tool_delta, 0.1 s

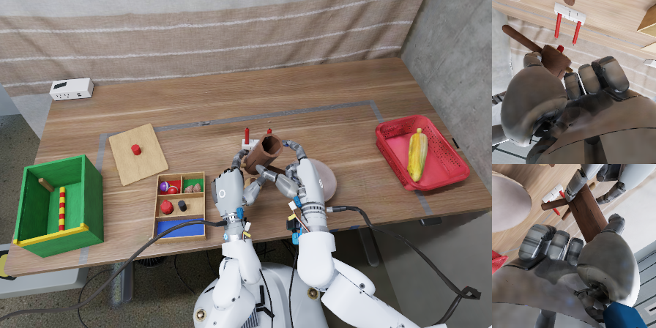R 64 619 412, -70 37 61, -66 0 -75, 83, tips -61 -117 234, -58 -214 234, -20 -142 134, 1 -143 131, 21 -149 124. L 25 693 445, 44 45 78, -71 -36 61, 57, tips -71 133 220, -72 204 221, -32 149 122, -11 150 120, 9 156 113. Camera 850, 0 84 54, 100 0 0

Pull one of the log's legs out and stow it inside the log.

R502499488500501500503t500500500i500500500r500500500 L500500500500500500457i500500500l500500500
